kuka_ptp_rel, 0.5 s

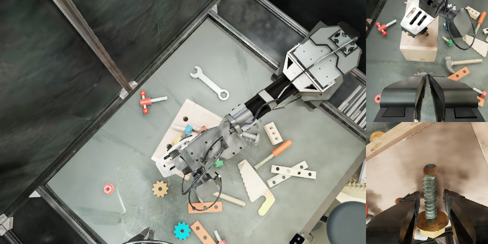R joints -12 36 -33 -10 87 -83, 146 31 141, 13 -3 -99, 28 96 1, 21. L joints 10 -45 35 6 59 -4, 75 211 306, 18 -65 -74, -96 -27 1, 0. Camera 115 62 807, 12 -13 -98, -74 -67 0

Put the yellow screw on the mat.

R: PTP_REL {A1 0.07, A2 -0.13, A3 -5.41, A4 -0.11, A5 5.28, A6 -0.65}
R: GRIP(0.0)
